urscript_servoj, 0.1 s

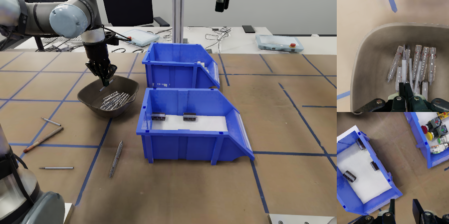R joints 103 -85 80 -86 -90 -47, 492 -126 382, 1 0 -100, 86 -50 1, 28. L joints -87 -109 -107 -54 90 24, 560 270 92, 0 0 -100, -36 -93 0, 5. Camera -68 -18 508, 74 5 -67, 5 -100 -2
servoj([1.7973, -1.4806, 1.3879, -1.4946, -1.5695, -0.8125]) # right
rq_move(175) # right
servoj([-1.5227, -1.8980, -1.8707, -0.9418, 1.5746, 0.4122]) # left
rq_move(242) # left

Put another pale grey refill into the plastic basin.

rq_move(174) # right
servoj([-1.5975, -1.9292, -1.9977, -0.7847, 1.5752, 0.4526]) # left
rq_move(255) # left
